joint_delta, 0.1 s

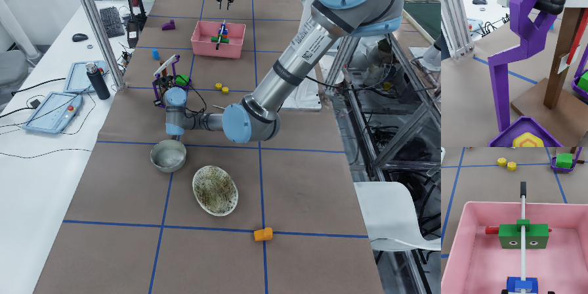R joints 71 -99 95 -22 154 -20, 410 -540 209, 7 56 -82, 99 -11 1, 44. L joints -47 -133 -45 -181 -114 -21, 688 170 86, 38 -63 -67, -86 -52 0, 46. Camera 366 1136 1015, 2 -59 -81, -100 -4 0

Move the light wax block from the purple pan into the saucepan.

R500500500500500500501 L509464562472508500499
